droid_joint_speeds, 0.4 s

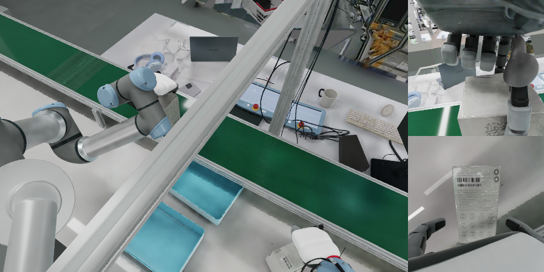R joints 41 -66 138 -253 -89 -124, 429 -246 222, 0 -1 -100, 55 84 -1, 99, tips -28 60 215, -29 180 214, -33 93 138, -54 91 136, -77 93 132. L joints -69 -127 -117 82 93 95, 634 511 339, 5 0 -100, 100 -2 5, 100, tips 5 68 206, 4 189 204, 21 107 131, 41 110 127, 63 116 119. Camera 19 -113 1278, 48 33 -82, 56 -83 0

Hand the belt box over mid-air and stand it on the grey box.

[0.00, 0.00, 0.00, 0.00, 0.00, 0.00, 0.00, 0.000, -0.002, 0.000, 0.000, 0.000, 0.000, 0.000, 0.000, 0.000, 0.000, 0.000, 0.000, 0.000, 0.000, 0.000, -0.01, -0.01, 0.04, 0.01, 0.04, 0.00, 0.00, 0.000, 0.000, 0.000, 0.000, 0.000, 0.000, 0.000, 0.000, 0.000, 0.000, 0.000, 0.000, 0.000, 0.000, 0.000]
